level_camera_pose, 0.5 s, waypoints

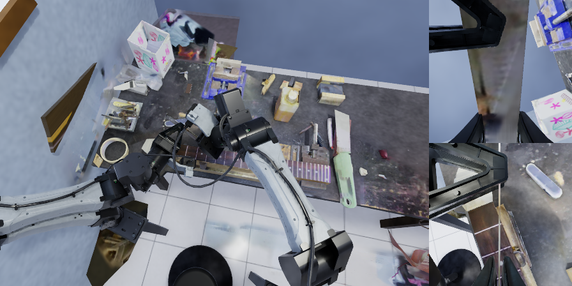R -40 611 278, -58 78 26, 50 8 86, 8. L -102 599 305, 48 9 87, -33 94 9, 27. Camera 804, 0 92 40, 100 0 0
R490653319442578526550508586008 L475650326548509587467594509027

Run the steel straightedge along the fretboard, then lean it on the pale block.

R490653319442577526550508586000 L474650326548509587466594509052
